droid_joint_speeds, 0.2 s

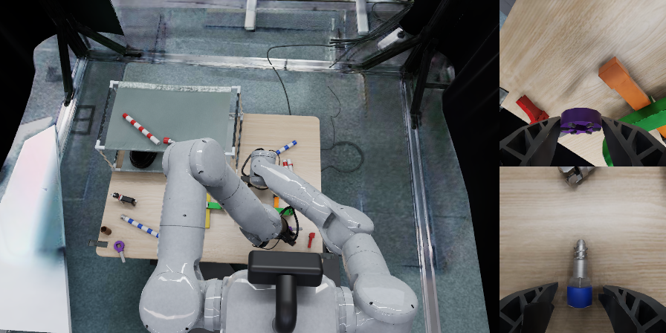R joints -46 -88 23 -60 116 33 -73, 431 34 20, 14 -1 -99, -5 -100 1, 42. L joints -10 -91 60 -112 44 10 -24, 268 -55 67, 18 -35 -92, 72 69 -13, 34. Camera -23 53 1304, 38 2 -92, 5 -100 0

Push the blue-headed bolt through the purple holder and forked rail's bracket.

[0.00, 0.00, 0.00, 0.00, 0.01, -0.01, -0.01, 0.91, 0.00, 0.00, 0.00, 0.00, 0.00, 0.00, 0.00, 0.74]
